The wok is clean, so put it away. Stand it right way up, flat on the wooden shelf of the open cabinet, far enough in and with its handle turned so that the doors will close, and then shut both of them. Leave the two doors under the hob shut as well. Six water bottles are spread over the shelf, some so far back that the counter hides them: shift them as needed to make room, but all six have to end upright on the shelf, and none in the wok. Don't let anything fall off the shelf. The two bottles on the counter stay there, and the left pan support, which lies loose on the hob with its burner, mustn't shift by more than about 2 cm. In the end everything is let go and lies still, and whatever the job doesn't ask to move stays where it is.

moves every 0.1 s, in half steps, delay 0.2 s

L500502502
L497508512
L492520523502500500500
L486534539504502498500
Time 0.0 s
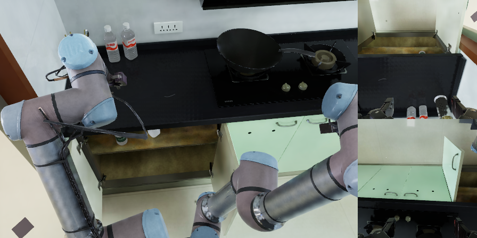C554 R615672368504586551401509493087 L441670405492587548401498487087

L479550554506502499500
L473568566510502499500
L468586577510504499500
L466606585512504497500
L463626589514504497500
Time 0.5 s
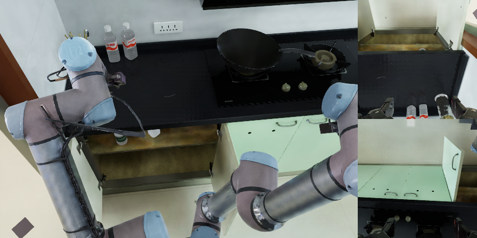C554 R615672368504586551401509493087 L438676412493586550401499488087

L461648587514504497500
L462666583516504498500
L463686573516506500500
L466702563518506500500
L471716549518506500500
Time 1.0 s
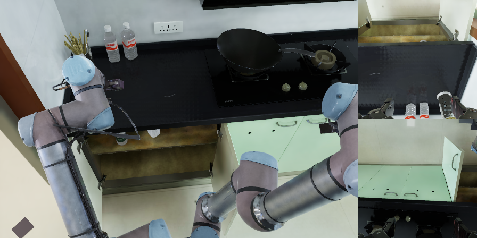C554 R615672368504586551401509493087 L433696425495583556401501490087

L479726534518506500500
L486732517518506500500
L494736501518506502500
L504734484518506502500
L511728471518506502500
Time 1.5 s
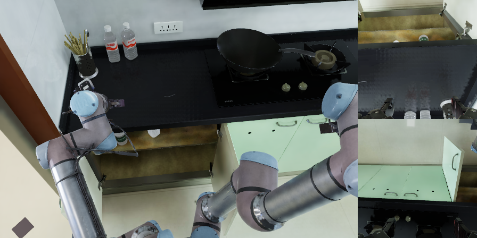C554 R615672368504586551401509493087 L429728433497577564400502493087

L520720460518506502500
L527706450516506502500
L532690445516506502500
L534670443514504503500
L536648443512504503500
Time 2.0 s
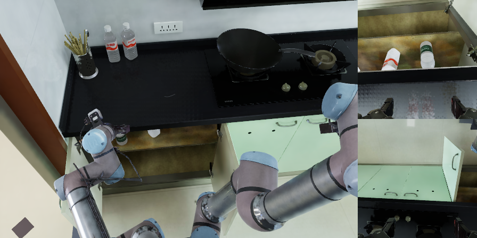C554 R615672368504586551401509493087 L430762429498571570400501496087

L533624449510504503500
L528598457508502503500
L521570466506502501500
L514544477
L509524487
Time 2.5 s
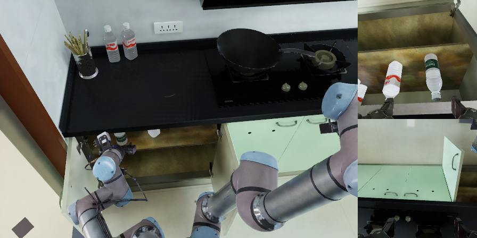C554 R615672368504586551401509493087 L435783421499567574400500498087

L505512494
L502506496
hold
hold
hold
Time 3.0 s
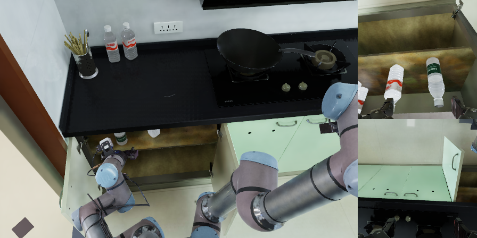C554 R615672368504586551401509493087 L436788419499566575400500499087

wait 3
L500500504
L499502512
L498506522502500502500
L498510536502498504500
L499516552503498506500
L502522566505496507500
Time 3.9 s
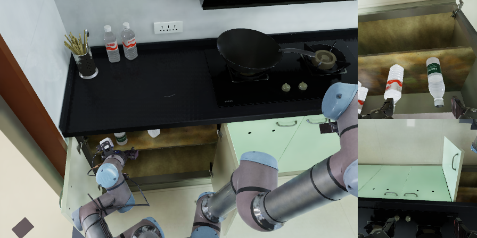C554 R615672368504586551401509493087 L436788420499565576400500499087

L508532579507496507500
L515542588509496507500
L527552595511494507500
L539562598513494507500
L551570595516494506500
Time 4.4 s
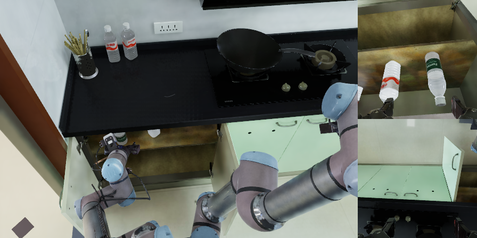C554 R615672368504586551401509493087 L437792429496563577400496497087

L563580591518494504500
L577588580520494502500
L586594567522494500500
L593598551522494498500
L595598535522494496500
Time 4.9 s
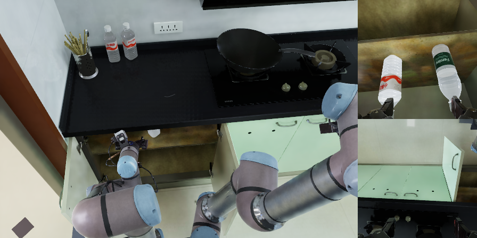C554 R615672368504586551401509493087 L444803443491556582400494494087

L595596519522494496500
L590592507521494494500
L583584496519496494500
L571572489517496494500
L558560486515498493500
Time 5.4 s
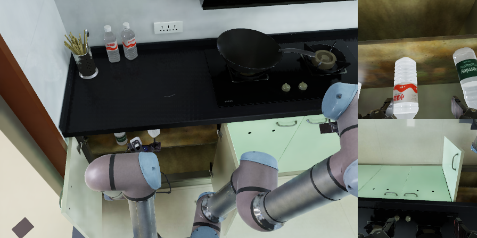C554 R615672368504586551401509493087 L458817449490547588401496490087

L542544486511498495500
L527528491506498497500
L515518493
L508510497
L504506498
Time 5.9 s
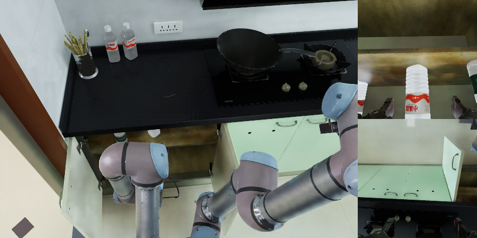C554 R615672368504586551401509493087 L466825447490541591401500489087

L502504500
hold
hold
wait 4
L500500518502502500500
L498500566510500501500
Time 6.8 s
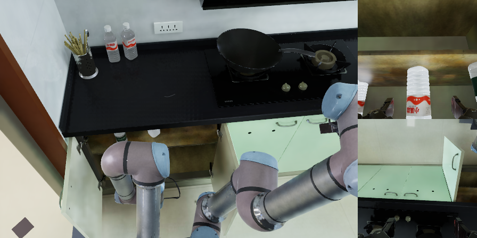C554 R615672368504586551401509493087 L467826447489540591401500488087

L494502626518500502500
L486502682528500503500
L481504713532500503500
L479506713534500505500
L481506675528500505500
L484504619520500504500
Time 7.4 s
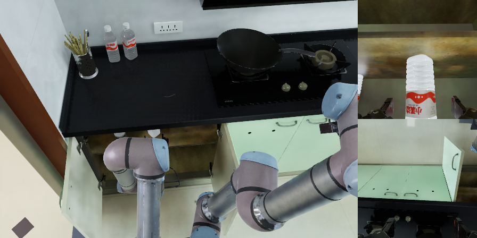C554 R615672368504586551401509493087 L466826466489531594401500488087

L489502571512500501500
L494502536506500501500
L496502518
L497500508
hold
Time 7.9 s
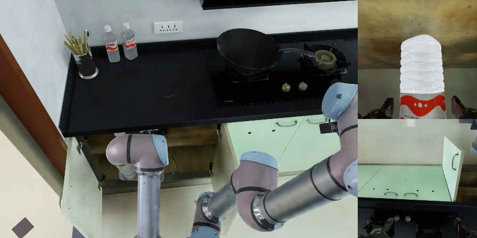C554 R615672368504586551401509493087 L464827484489521597401500488087

hold
hold
hold
hold
L502500498500500500460
L502500498500500500460
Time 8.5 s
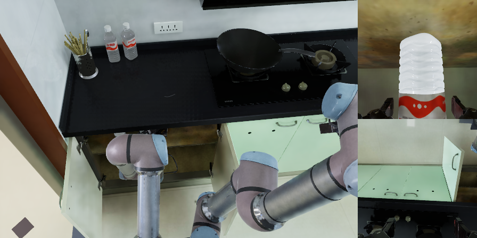C554 R615672368504586551401509493087 L464827485489521597401500488087

L502500498500500500460
hold
L500500500500500500460
L500500500500500500460
L500500500500500500460
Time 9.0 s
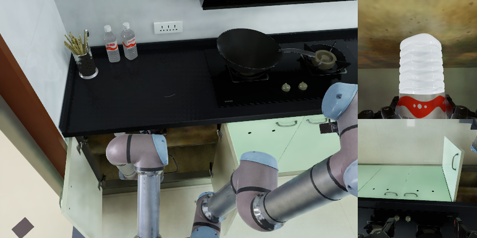C554 R615672368504586551401509493087 L464827485489521597401500488069

L500500500500500500460
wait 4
L500488500
L500476500
L500472500
L500474500
L500478502
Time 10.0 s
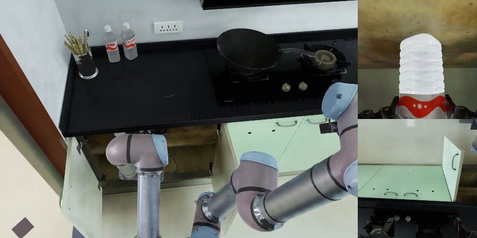C554 R615672368504586551401509493087 L464826485489521597401500488068

L500486502
L500490502
L500492500
L500492500
L500494500
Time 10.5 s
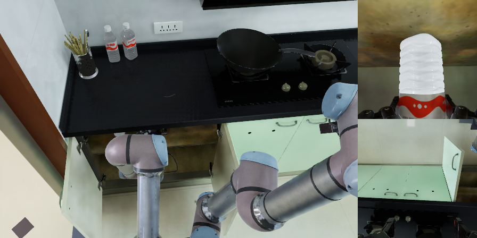C554 R615672368504586551401509493087 L464824485489521597401500488068

L500494500
hold
hold
hold
hold
